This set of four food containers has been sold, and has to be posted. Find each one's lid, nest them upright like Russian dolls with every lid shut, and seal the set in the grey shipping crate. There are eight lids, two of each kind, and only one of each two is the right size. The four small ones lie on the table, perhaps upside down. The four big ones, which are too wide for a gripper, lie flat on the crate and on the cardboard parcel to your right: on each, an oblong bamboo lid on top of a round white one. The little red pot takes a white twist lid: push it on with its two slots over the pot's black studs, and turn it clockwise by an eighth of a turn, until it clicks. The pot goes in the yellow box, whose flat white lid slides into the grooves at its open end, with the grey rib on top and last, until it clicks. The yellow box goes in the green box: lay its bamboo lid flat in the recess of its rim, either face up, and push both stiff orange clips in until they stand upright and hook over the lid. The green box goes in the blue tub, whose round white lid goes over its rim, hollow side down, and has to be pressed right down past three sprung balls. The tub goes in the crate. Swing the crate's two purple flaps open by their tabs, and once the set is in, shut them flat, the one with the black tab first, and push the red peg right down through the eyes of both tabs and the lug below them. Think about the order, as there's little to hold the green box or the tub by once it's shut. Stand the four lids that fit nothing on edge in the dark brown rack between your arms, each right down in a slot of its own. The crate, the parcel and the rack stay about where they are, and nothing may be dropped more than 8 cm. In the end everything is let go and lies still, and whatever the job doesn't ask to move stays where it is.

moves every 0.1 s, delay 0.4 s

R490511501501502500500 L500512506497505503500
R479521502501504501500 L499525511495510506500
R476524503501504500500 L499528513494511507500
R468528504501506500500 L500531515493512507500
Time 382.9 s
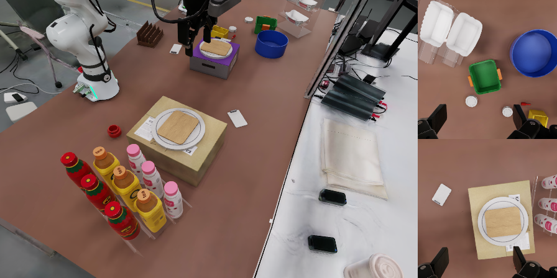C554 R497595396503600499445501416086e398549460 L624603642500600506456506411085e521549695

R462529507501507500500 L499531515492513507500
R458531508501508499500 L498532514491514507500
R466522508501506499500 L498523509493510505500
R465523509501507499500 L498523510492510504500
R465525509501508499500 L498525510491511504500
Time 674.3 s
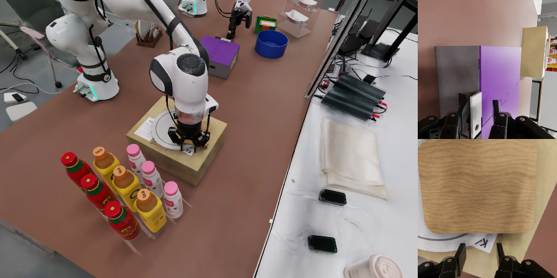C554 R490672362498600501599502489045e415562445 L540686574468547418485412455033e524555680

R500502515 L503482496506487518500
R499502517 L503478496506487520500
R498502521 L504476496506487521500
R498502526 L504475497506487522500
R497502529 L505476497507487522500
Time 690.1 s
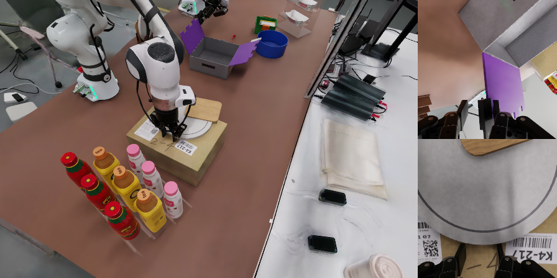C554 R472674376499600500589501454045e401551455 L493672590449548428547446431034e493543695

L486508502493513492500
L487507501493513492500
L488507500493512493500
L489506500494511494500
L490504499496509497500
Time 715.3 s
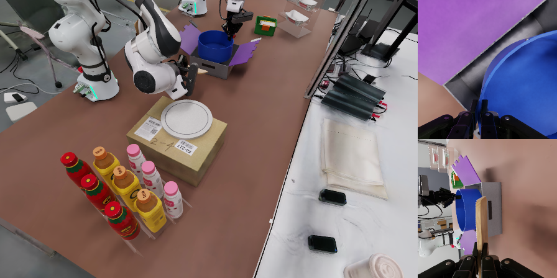C554 R485654456532547582482588456007e394547461 L541679560498600499413498451005e516560666

L506521497501501496495
L505518498501501496495
L504518498502501497495
L504517498502501497495
L505516497501501496495
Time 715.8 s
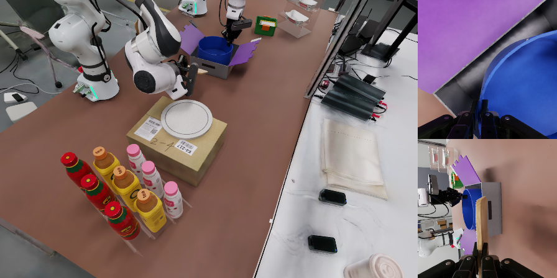C554 R485654456532547582482588456007e394547461 L542688560497600499413497451005e519563663

L506517496501500496495
L506517497501500496495
L505516497502500496495
L505513497502500496495
L504511497501500496495
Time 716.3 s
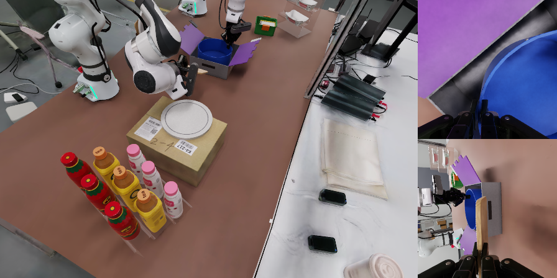C554 R485654456532547582482588456007e394547461 L541691560497600499413497451005e519564662

L505508496501500496495
L505507497501500496495
L505507497501500496495
L505507497501500496495
L504507497501499497495
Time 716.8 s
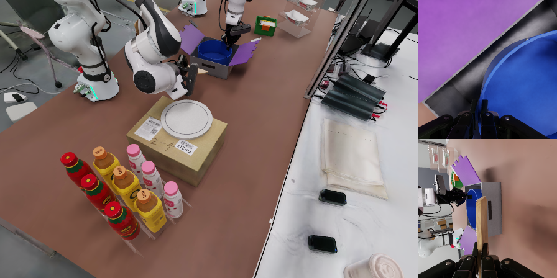C554 R485654456532547582482588456007e394547461 L541694560497600499412497452005e520565661

L502505497
L502503497
L502501497
L502501498
hold
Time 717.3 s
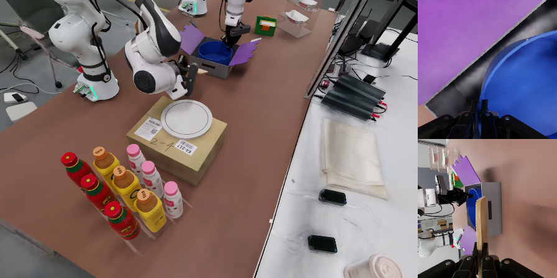C554 R485654456532547582482588456007e394547461 L542695560500600500412500452005e520566660

hold
hold
L500501502
L500501502
L500501502
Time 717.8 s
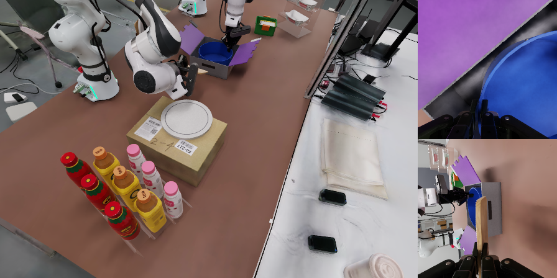C554 R485654456532547582482588456007e394547461 L543695559501600499413500452005e520567659

L500501502
L500501502
L500501502
L500501502501500500514
L500501502501500500512
L500501502501500500512
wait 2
L498498500
L498498500
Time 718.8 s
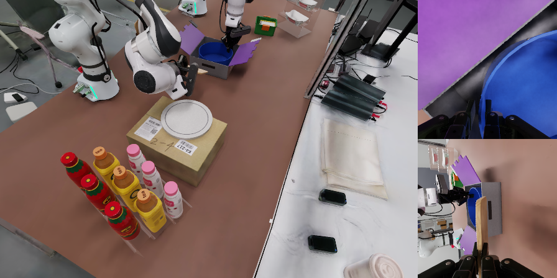C554 R485654456532547582482588456007e394547461 L543695559501600500413501451016e520567659

L498498500
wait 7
L500485501
L500472501
L500455501
L498443501
L504443516499503502500
